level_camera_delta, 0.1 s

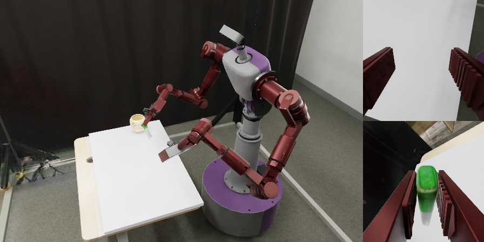R -209 923 1316, -45 35 -82, -45 71 54, 15. L -61 920 1049, -38 77 52, 80 -1 60, 49. Camera 1155, 0 56 83, 100 0 0

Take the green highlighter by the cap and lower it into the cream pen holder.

R482497553509494510485 L501499496500500500501
